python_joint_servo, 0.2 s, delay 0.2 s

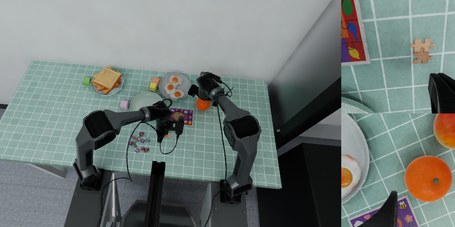R joints 24 112 -87 -13 60 53, 404 -168 101, 23 -10 -97, -40 -92 0, 99. L joints -51 111 -74 0 57 45, 227 16 44, 1 0 -100, -99 10 -1, 0. Camera -153 -37 979, 46 3 -89, 9 -100 2
right.servo_j([0.422, 1.963, -1.514, -0.235, 1.054, 0.927])
right.gripper.move(0.099)
left.servo_j([-0.896, 1.934, -1.290, -0.001, 0.999, 0.783])
left.gripper.move(0.000)

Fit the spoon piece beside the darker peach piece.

right.gripper.move(0.100)
left.servo_j([-0.841, 1.817, -1.116, -0.003, 0.950, 0.812])
left.gripper.move(0.028)
